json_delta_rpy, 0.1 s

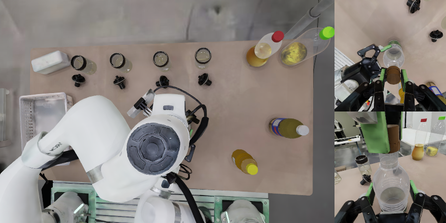R 406 -152 140, 93 -31 -21, -32 -95 0, 71. L 402 -150 242, 0 1 -100, 72 -70 -1, 33. Camera 449 -206 852, 1 14 -99, 0 -99 -14

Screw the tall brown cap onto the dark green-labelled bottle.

{"right": {"grip": 0.38}, "left": {"position": {"x": 0.0, "y": 0.0, "z": -2.5}, "grip": 0.00}}
